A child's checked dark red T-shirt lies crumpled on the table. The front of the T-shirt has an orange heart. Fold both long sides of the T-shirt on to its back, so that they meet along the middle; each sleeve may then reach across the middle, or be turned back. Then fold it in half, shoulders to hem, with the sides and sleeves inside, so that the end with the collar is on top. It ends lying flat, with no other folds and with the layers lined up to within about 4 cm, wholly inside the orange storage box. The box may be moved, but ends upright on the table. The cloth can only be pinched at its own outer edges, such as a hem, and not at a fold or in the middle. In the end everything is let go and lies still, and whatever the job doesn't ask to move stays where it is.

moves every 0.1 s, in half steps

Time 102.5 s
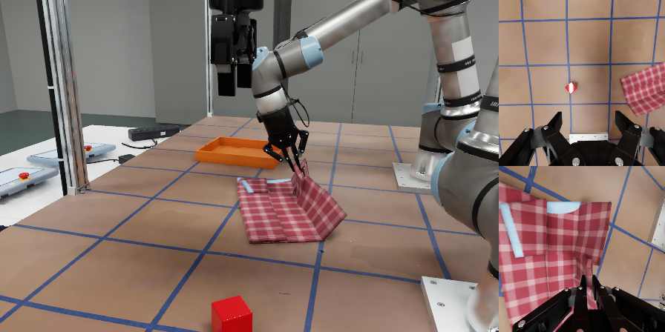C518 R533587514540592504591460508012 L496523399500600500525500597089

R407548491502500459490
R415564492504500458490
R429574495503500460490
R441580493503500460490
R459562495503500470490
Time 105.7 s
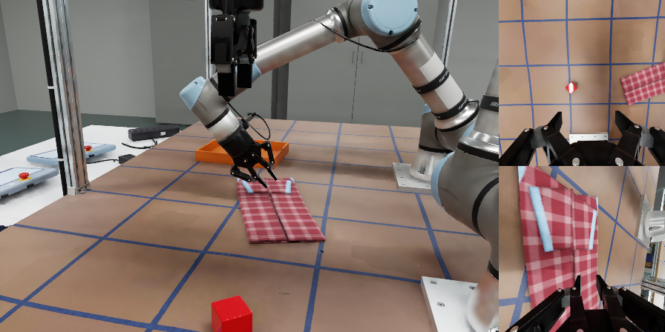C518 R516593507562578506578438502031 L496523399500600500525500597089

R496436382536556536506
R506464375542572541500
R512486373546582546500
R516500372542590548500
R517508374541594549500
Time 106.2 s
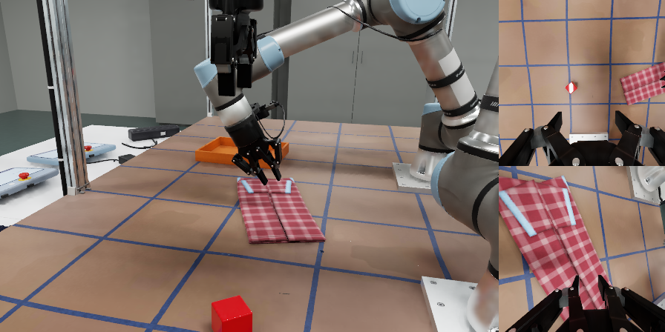C518 R517587489546589504583459461034 L496523399500600500525500597089

R517510374535596549500
R518512375531598549500
R518512375525600548500
R518512375522602548500
R518512375517604547500
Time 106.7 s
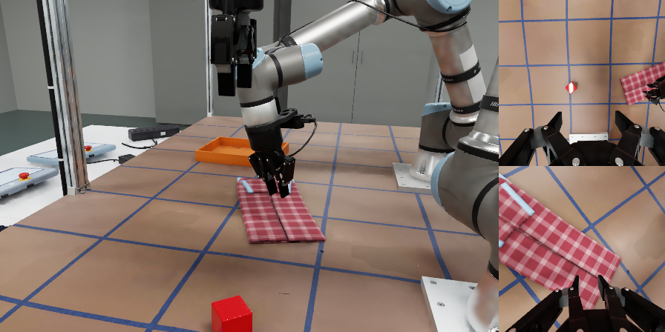C518 R519589470523597502558488419034 L496523399500600500525500597089

R520512374511604546500
R517510387506596542500
R516510399503586538500
R512506427500562527500
R509504454500540517500
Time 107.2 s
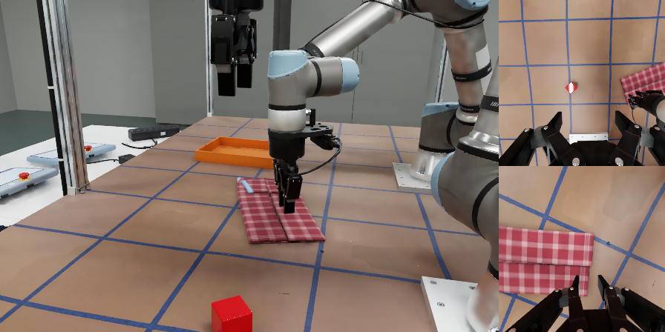C518 R522591454503600500516500401034 L496523399500600500525500597089

R504502475500522510500
R502502489501510504500
R501502494
hold
hold
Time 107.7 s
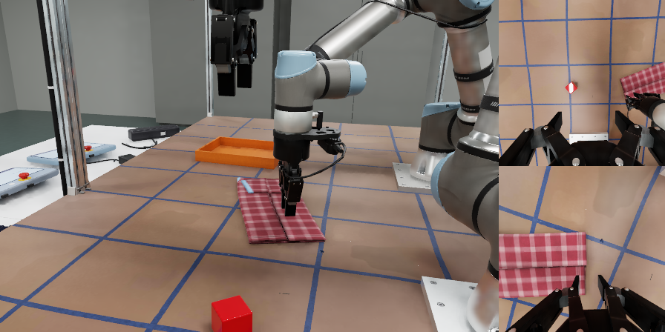C518 R522591452500600500509500400034 L496523399500600500525500597089

hold
hold
hold
R501526502
R501548502
R501572502
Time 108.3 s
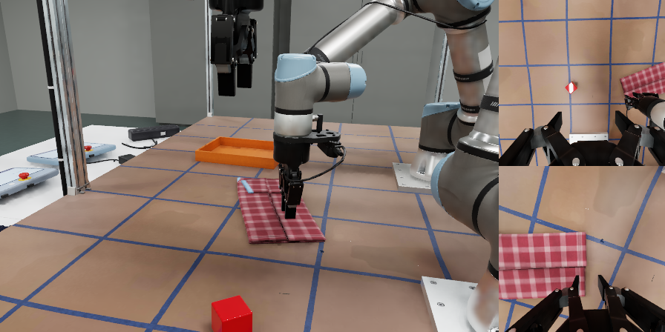C518 R522593452500600500509500400034 L496523399500600500525500597089

R502592503499502498500
R502586503
R501574502
R501558502
R501548502
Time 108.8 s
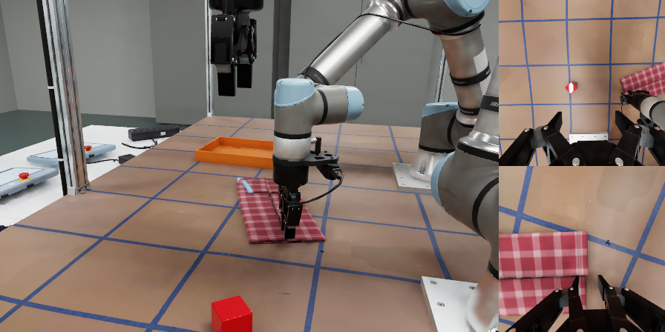C518 R522604452500600500509500400034 L496523399500600500525500597089

R501532502
R501520502
R501512502500500500465
R500506500500500500465
R501504502502500499465
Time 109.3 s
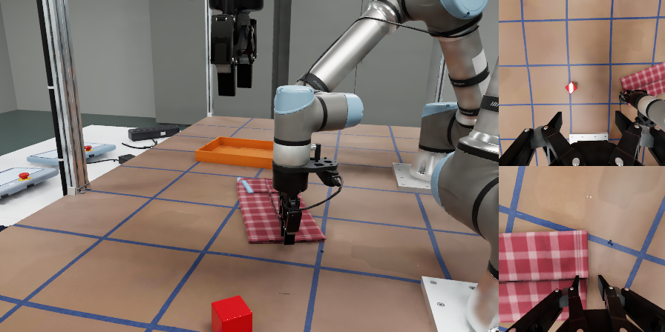C518 R522608452500600500509500400028 L496523399500600500525500597089

R501504502
R504498502500500497478
R504492505500500497486
R504492505500500497488
R502492503502500499488
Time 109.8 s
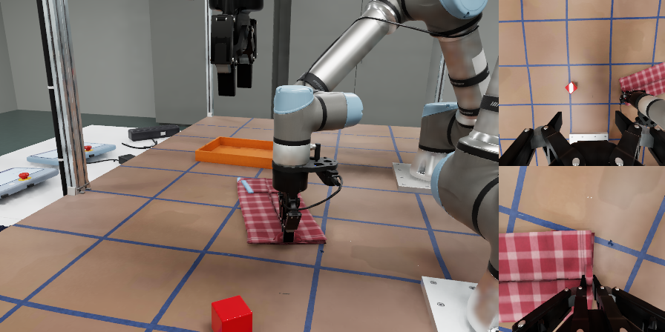C518 R522608452500600500509500400012 L496523399500600500525500597089

R501492502500500500488
R500494500
R500494500
R500494500
R500494500
R499470513
R497448527
R496418542
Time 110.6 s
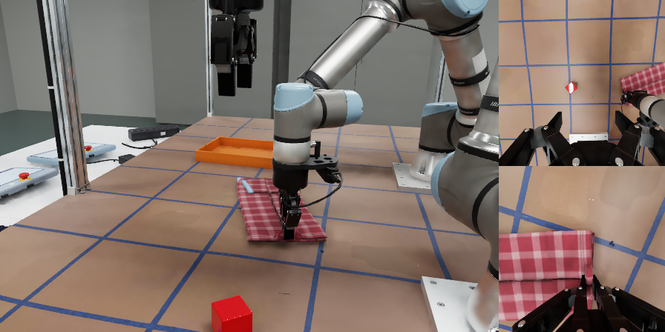C518 R522605454501600500509500400012 L496523399500600500525500597089

R494396554
R498380566500504500490
R501370573500508500490
R508360583500514500490
R513354589500518500490
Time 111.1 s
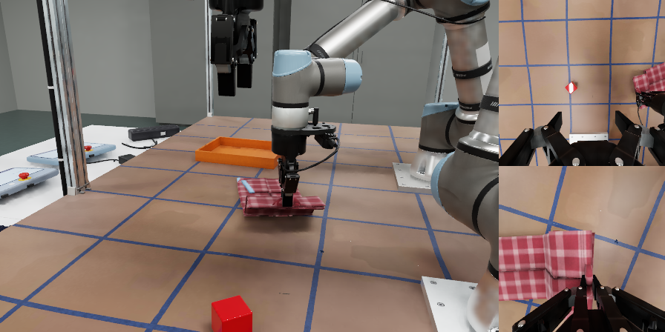C518 R522589463501600500506500400012 L496523399500600500525500597089

R519348598500524500490
R522344602500528500490
R528342606500532500490
R530340609500534500490
R537340612500538500490
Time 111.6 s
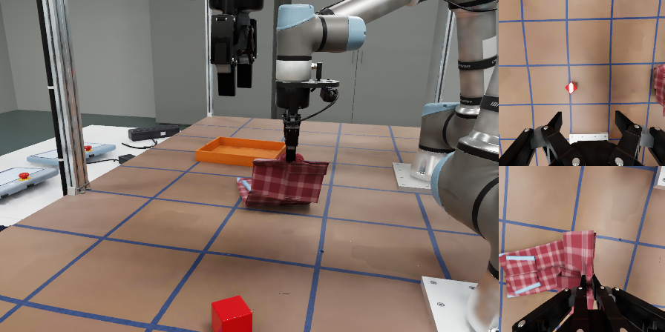C518 R525569477501600500493500400012 L496523399500600500525500597089

R541340614500542500490
R546340615501548502490
R552342616500552503490
R557346616501558502490
R563348617501562502490
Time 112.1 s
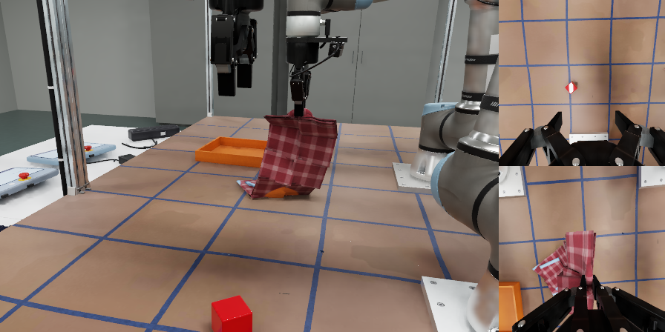C518 R532544496501600500466500406012 L496523399500600500525500597089

R569350618500568500490
R571352619500570500490
R575356621500572500490
R578358621500574503490
R580364624501574502490
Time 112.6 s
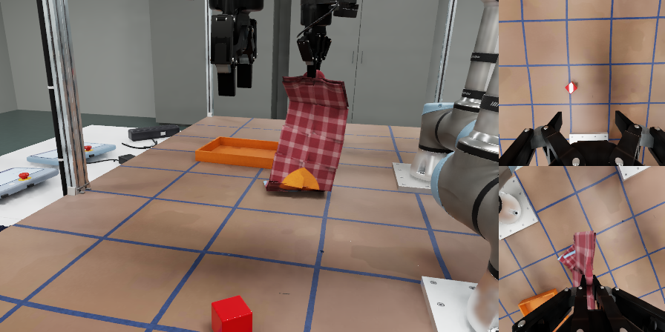C518 R542523514501600500435501424012 L496523399500600500525500597089

R583368628501574502490
R586378633501576502490
R590384637500576500490
R593394642500576500490
R594402647500576500490
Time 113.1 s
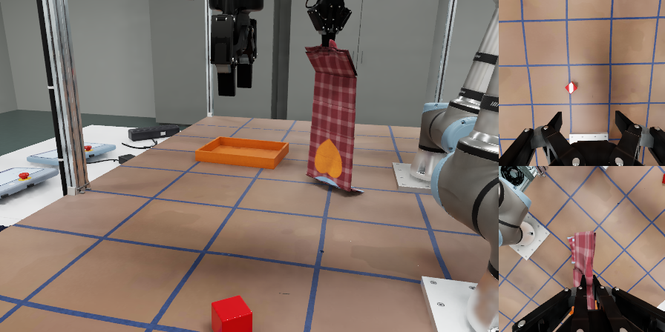C518 R554505535501600500411501455012 L496523399500600500525500597089

R595412648501576502490
R597420650501576502490
R597428650501574502490
R595434648501570502490
R592442643501564502490
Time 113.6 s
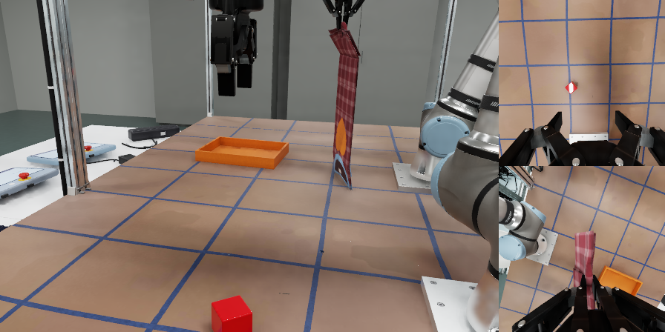C518 R568494558501600500400501492012 L496523399500600500525500597089

R589450640500558500490
R586462635500552500490
R582470630500546500490
R579480626501538502490
R574486622501534502490
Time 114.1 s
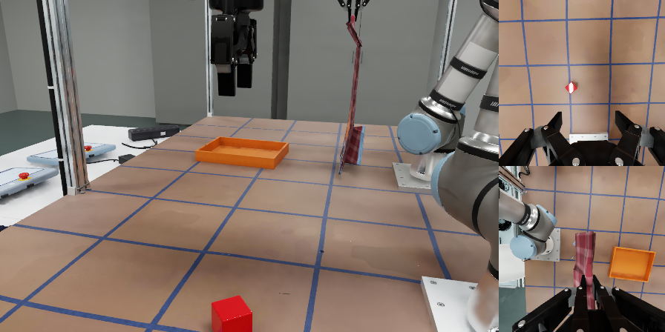C518 R580489579501600500402501519012 L496523399500600500525500597089

R568490614501528502490
R563492607501526502490
R548494576500518500490
R534496550500512500490
R520496525500506500490
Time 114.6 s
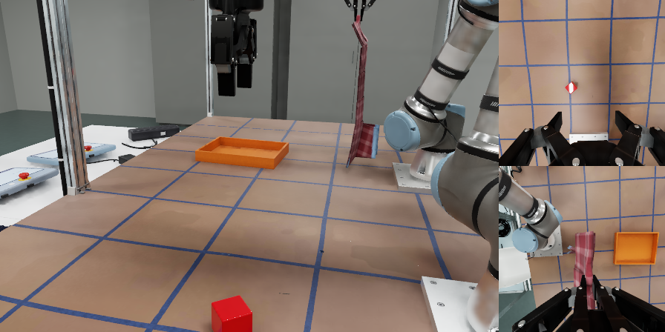C518 R588488593501600500405501530012 L496523399500600500525500597089

R511496512
R505496504
R504496499
R503496498
R500496497
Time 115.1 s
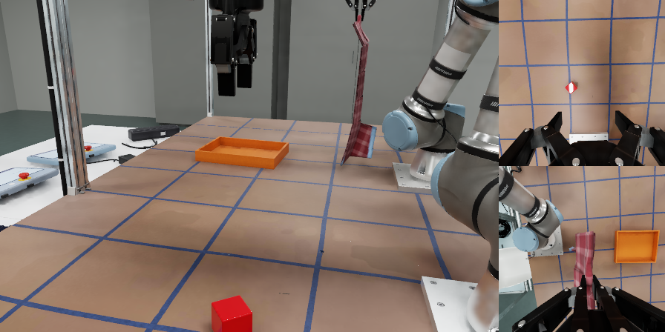C518 R589488594501600499405501531012 L496523399500600500525500597089

hold
hold
hold
hold
hold
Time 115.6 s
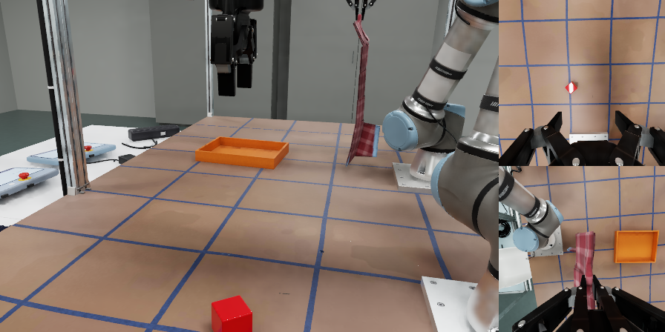C518 R589488594501600500405501531012 L496523399500600500525500597089

hold
hold
hold
hold
hold
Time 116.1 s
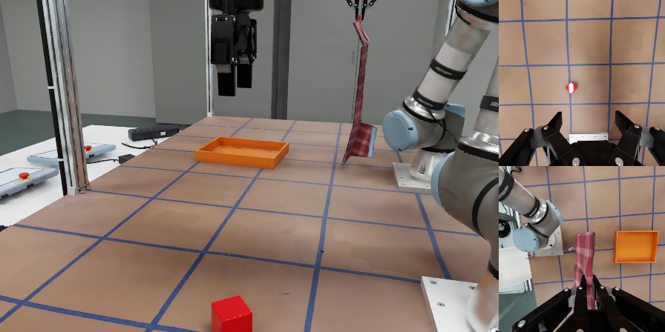C518 R589488594500600500405501531012 L496523399500600500525500597089

hold
hold
hold
hold
hold
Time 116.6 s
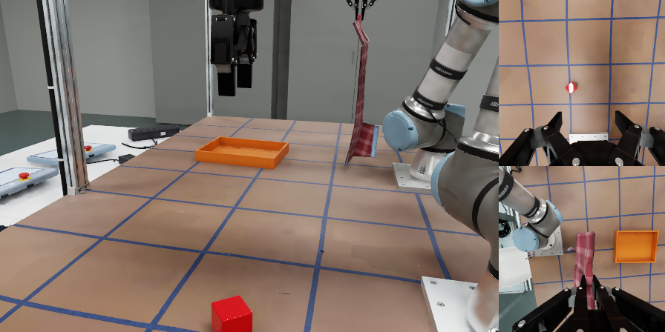C518 R589488594500600500405501531012 L496523399500600500525500597089

hold
hold
hold
hold
hold
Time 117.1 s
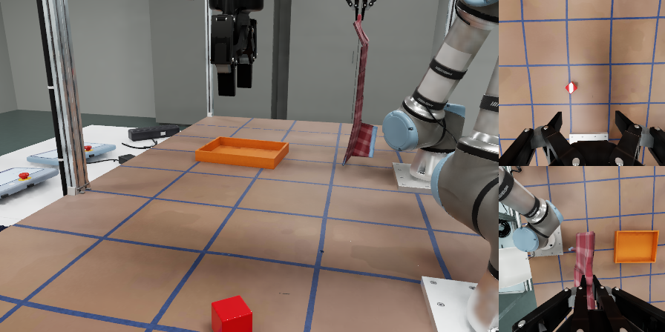C518 R589488594501600500405501531012 L496523399500600500525500597089

hold
hold
hold
hold
hold
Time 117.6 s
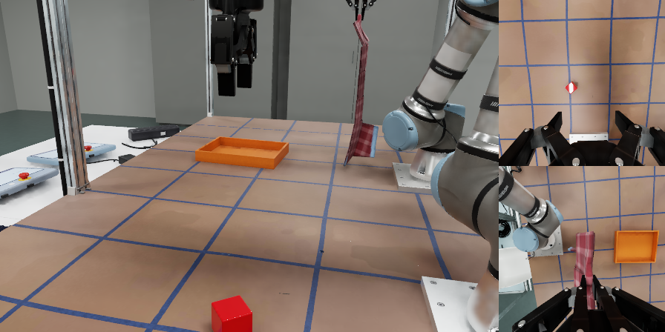C518 R589488594501600500405501531012 L496523399500600500525500597089

hold
hold
hold
hold
hold
hold
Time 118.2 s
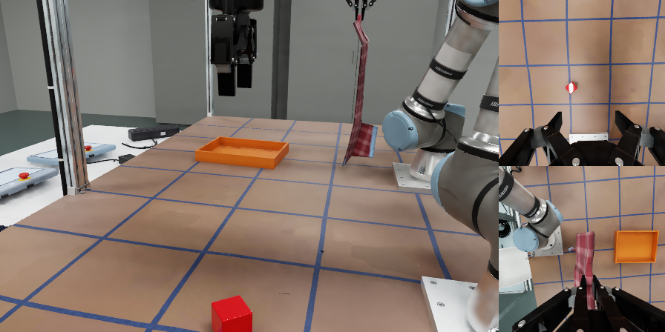C518 R589488594501600500405501531012 L496523399500600500525500597089

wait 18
R477516506
R452530512
R413552523
R383570533
R362582541
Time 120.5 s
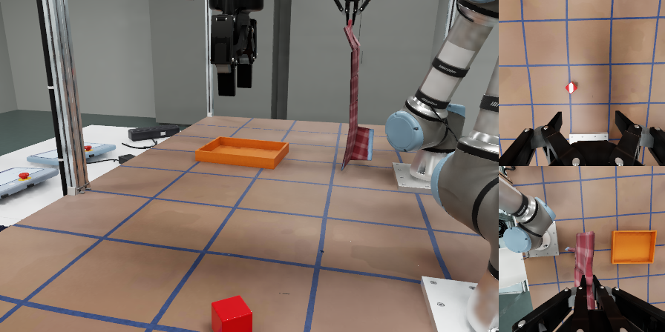C518 R580493597500600500405500531012 L496523399500600500525500597089

R348590546
R342598548
R342604548
R345610548
R346616547
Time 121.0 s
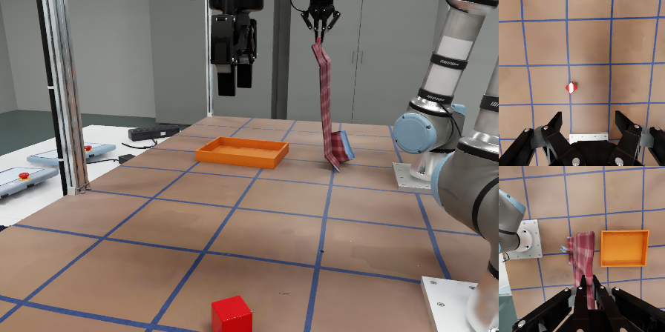C518 R557507604500600500405500531012 L496523399500600500525500597089

R351622547
R355626546
R357630545
R361632544
R363636543
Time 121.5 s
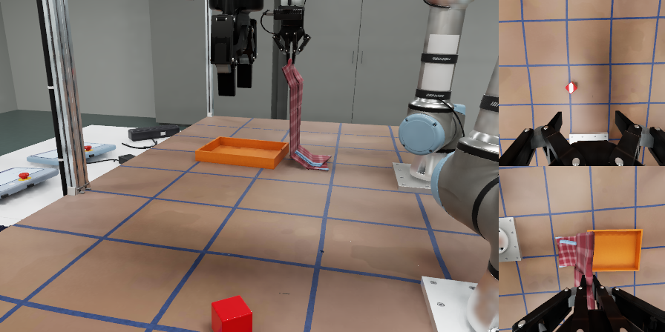C518 R535525611500600500405501531012 L496523399500600500525500597089

R366638543
R367640542
R369642544
R372644541
R372646541
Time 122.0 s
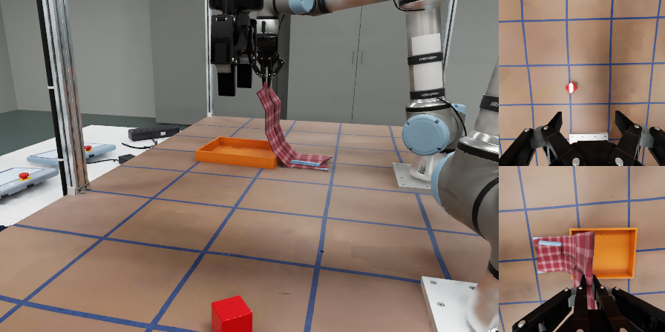C518 R516546618501600500405501531012 L496523399500600500525500597089

R376648540
R376648540
R378650539
R381652540
R384652537
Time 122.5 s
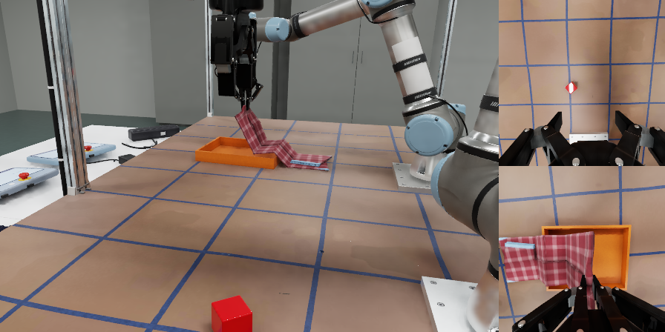C518 R497568624501600500405501531012 L496523399500600500525500597089

R387652538
R396644534
R404636531
R416620527
R426608524
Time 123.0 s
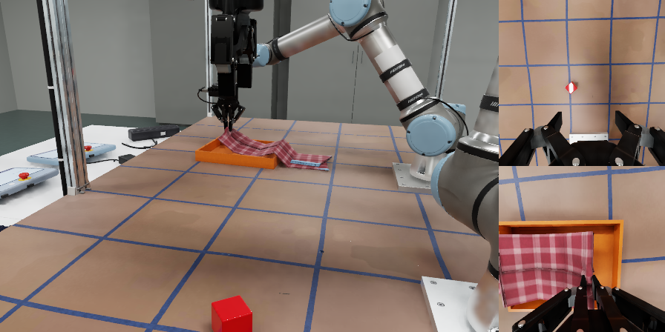C518 R482589629501600500405501531012 L496523399500600500525500597089

R438594520
R446582517
R453572514
R458564513
R470548510
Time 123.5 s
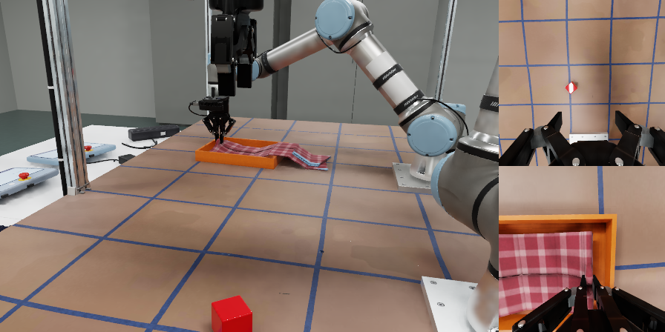C518 R474600631501600500405501531012 L496523399500600500525500597089

R480532507
R488520504500502500514
R494512502500502500510
R498508501500502500510
R500504500500500500510
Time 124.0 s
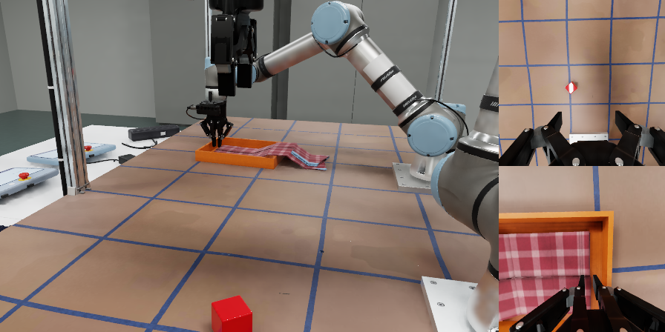C518 R472604632501600500405501532020 L496523399500600500525500597089

R500502500500500500505
hold
hold
hold
hold
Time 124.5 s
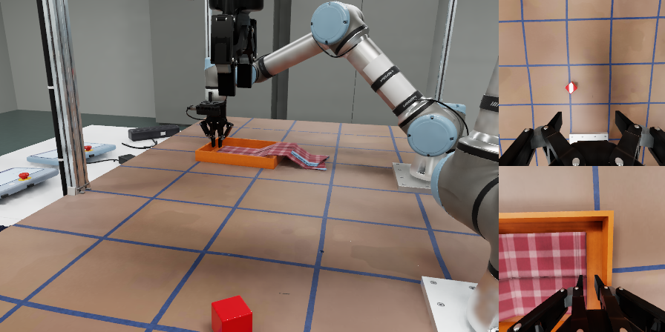C518 R472604632501600500405501532022 L496523399500600500525500597089

hold
R508472497
R515444494
R531400488
R544366485
